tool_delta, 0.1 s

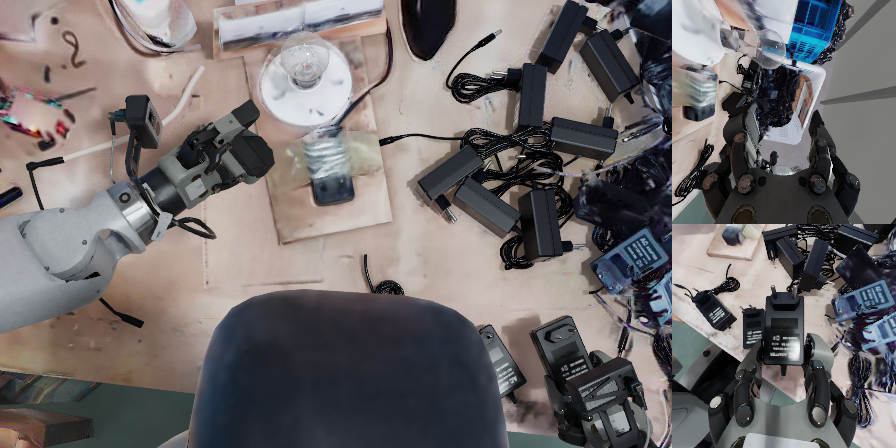R 273 1189 30, -37 57 73, 91 6 41, 53. L -89 1094 296, 79 8 60, -9 -96 25, 68. Camera 1280, 0 99 17, 100 0 0

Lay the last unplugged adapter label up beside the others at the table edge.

R472509495496495495459 L500500500500500500501
